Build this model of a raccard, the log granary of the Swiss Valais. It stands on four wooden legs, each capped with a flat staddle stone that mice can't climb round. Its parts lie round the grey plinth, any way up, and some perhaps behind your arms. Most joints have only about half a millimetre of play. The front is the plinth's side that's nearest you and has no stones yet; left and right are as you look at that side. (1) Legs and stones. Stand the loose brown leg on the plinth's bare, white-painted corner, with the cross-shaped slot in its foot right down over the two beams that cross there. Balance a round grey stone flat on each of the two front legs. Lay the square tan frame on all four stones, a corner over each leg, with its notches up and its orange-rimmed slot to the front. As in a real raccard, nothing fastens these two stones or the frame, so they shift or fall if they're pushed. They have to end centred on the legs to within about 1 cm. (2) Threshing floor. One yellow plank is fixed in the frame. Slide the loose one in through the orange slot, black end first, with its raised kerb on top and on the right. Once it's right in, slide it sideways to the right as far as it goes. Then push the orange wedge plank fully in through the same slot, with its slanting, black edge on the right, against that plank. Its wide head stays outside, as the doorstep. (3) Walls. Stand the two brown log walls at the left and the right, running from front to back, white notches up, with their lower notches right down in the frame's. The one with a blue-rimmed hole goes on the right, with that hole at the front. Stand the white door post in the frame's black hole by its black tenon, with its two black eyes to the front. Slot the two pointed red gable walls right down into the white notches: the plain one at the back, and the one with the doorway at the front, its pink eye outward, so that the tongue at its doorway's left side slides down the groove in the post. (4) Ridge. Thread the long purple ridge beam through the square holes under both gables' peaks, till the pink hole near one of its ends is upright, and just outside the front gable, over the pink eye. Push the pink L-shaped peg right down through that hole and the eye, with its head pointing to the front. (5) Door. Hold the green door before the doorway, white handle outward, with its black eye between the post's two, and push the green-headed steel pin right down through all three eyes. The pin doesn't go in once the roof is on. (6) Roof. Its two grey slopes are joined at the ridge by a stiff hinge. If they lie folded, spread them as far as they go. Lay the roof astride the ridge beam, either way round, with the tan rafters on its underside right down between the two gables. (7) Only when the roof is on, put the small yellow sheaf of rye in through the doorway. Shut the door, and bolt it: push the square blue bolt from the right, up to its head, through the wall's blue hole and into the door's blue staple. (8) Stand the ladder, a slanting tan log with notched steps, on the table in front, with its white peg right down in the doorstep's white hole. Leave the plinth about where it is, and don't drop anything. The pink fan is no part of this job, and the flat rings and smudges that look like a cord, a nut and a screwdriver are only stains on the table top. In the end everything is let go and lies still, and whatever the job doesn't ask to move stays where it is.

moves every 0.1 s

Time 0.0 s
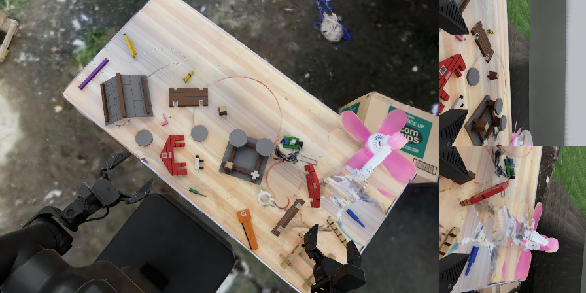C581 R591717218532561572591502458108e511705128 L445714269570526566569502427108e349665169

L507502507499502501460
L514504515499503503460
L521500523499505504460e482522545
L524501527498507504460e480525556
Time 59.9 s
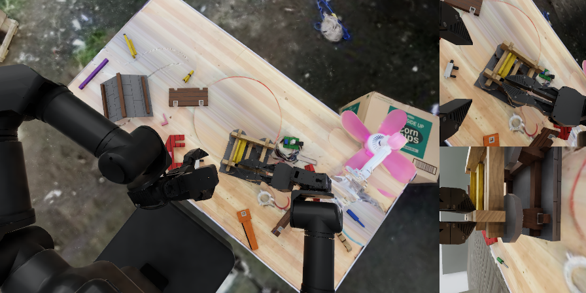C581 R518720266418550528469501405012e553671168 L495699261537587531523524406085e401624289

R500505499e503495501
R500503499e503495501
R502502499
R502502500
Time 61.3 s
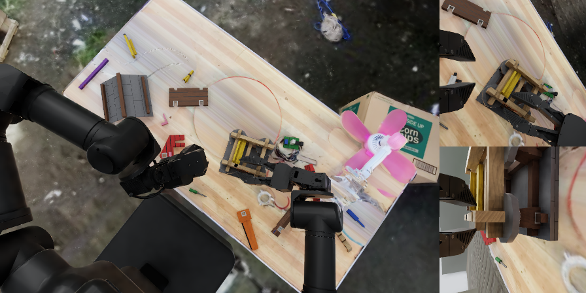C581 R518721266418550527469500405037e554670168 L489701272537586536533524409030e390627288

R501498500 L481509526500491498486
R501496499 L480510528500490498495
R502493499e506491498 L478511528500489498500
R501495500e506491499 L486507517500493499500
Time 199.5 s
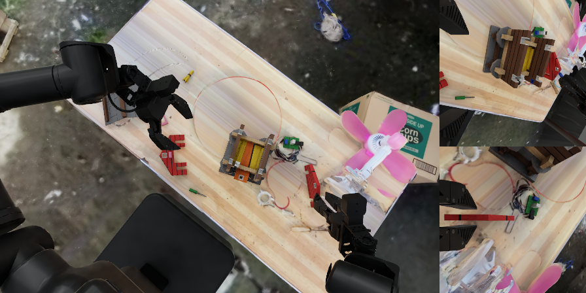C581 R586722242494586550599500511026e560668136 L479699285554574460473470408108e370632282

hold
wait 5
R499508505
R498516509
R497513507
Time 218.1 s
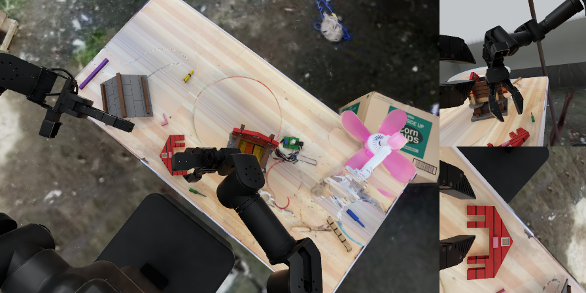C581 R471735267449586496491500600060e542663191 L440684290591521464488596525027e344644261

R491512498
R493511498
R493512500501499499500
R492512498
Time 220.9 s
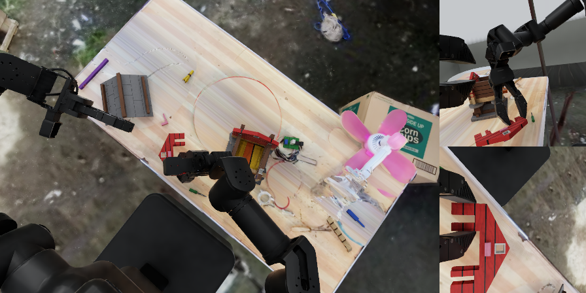C581 R467734265451587497490497599046e542663191 L440684290591521464488596525027e344644261

R512467502506500497490
R513465501507500497490
R516463502507501497490
R510475502505500498490
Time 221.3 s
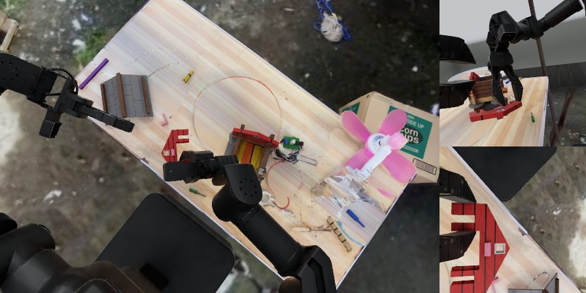C581 R472721265454589505490489599046e549657187 L440684290591521464488596525027e344644261

R510476501505500497490e508494493 L505501498
R513471500506500496490e511492491 L509502496
R514464501508500497490 L510504494
R510476502506500498490 L506503496
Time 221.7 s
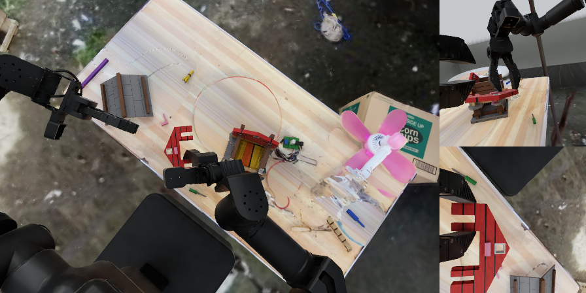C581 R477711265458590512489482598046e553653184 L443685289591520464488596525027e344644262

R511476502505500498490 L512504494
R512473500505500497490 L519506492
R513471502505500497490 L518507490
R507483501503500499490 L509505494
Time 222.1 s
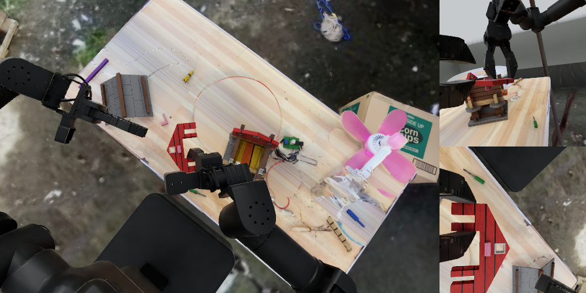C581 R481703265461591517489477597046e555649182 L449686286591520465488596525027e345643263

R505488501 L509504495
R504488500502500499490 L512504495
R505487501 L511504493
R504489501 L509504494
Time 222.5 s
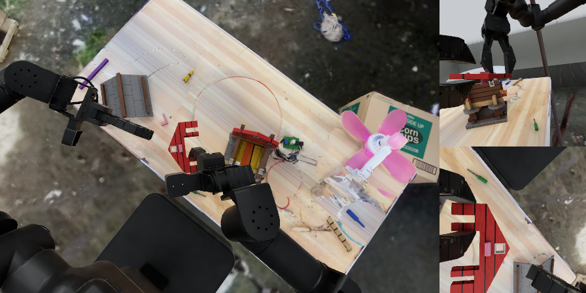C581 R483698265462591519488475596046e557647181 L454687284591520464488596525027e346643264

R504492501 L506504496
R502495501 L505503497
R501497500 L506503497
R500498500 L506503496
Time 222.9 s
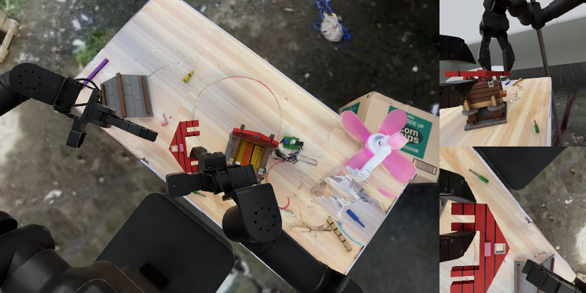C581 R484697265462591519489475596046e557646181 L457687283591520464488596525027e346643265

R500498500 L506503496
R500498500 L504503497
R499498500 L501502498
R499498500
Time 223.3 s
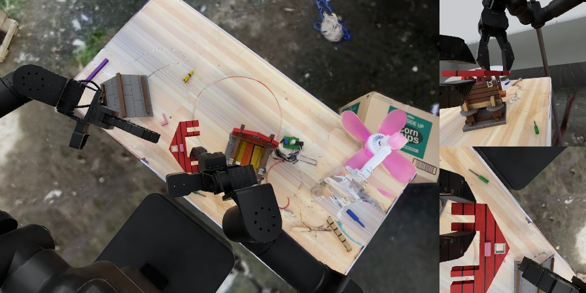C581 R484697265462591519489475596046e557646181 L458688283591520464488596525027e347642265

R500498501
R500498501
R500498501
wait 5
L509502498
L518504495499500501500
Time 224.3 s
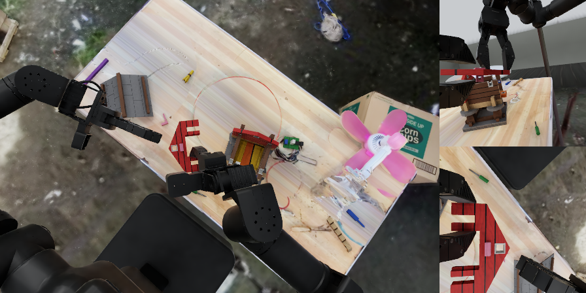C581 R484697265462591519489475596046e557646181 L461688282591520465488596524027e347642266

L513504494
L510504495
L512504496
L512503494
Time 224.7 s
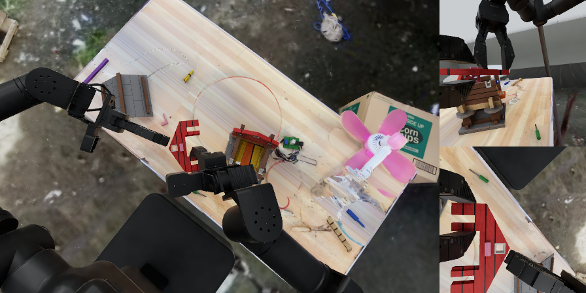C581 R484697265462591519489475596046e557646181 L465690281591521464487596524027e350641268

L509503495
L507502496
L507502497
L507502497
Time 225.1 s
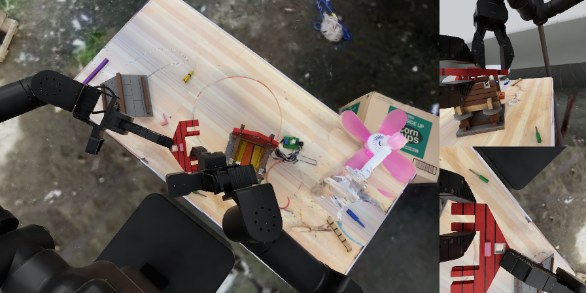C581 R484697265462591519489475596046e557646181 L469690279591521464487596524027e351640269

L507503497
L507503497
L504501497
L502501498
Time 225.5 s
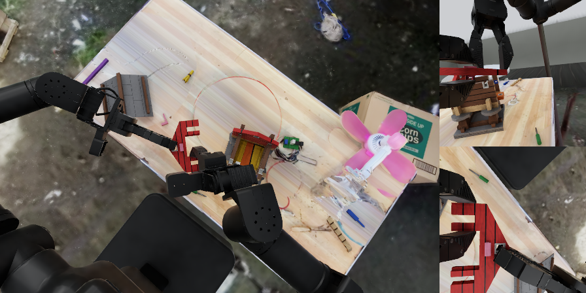C581 R484697265462591519489475596046e557646181 L471691278591521464487596524027e352640270

L501500500
L500500500500500500473
L500500500500500500473
L500500500500500500483
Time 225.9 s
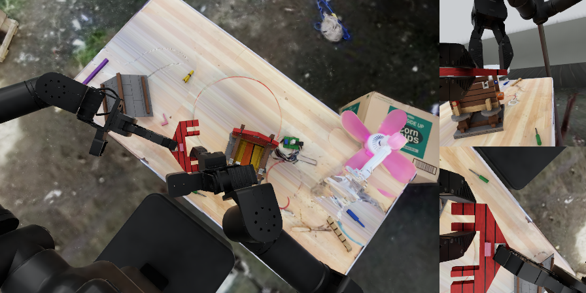C581 R484697265462591519489475596046e557646181 L471691278591521464487596524012e352640270

L500500501500500500489
L500500501500500500488
L500500500500500500488
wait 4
R500500500501500500514
R500500500501500500513
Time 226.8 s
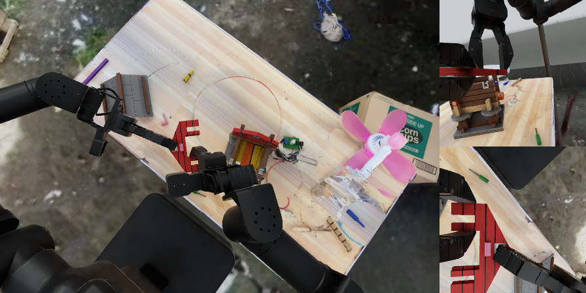C581 R484697265462590520488474596050e557646181 L471691278591521464487596524012e352640270

R500500500500500500511
R501501499500500500505
hold
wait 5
R502497499
